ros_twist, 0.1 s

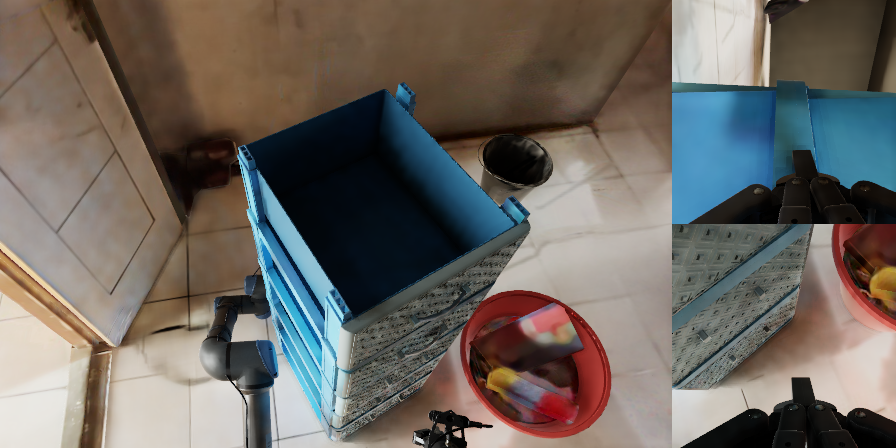R 258 -239 575, 47 -4 -88, 0 -100 4, 0. L 781 127 229, 25 -97 1, 7 3 100, 0. Camera 3 4 1845, 54 8 -84, 19 -98 3

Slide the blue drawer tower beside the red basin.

right_twist: {linear: {x: 0.000, y: 0.000, z: 0.000}, angular: {x: 0.00, y: 0.00, z: 0.00}}
right_gripper: {position: 0.000}
left_twist: {linear: {x: -0.014, y: -0.016, z: 0.003}, angular: {x: -0.02, y: -0.02, z: -0.06}}
left_gripper: {position: 0.000}
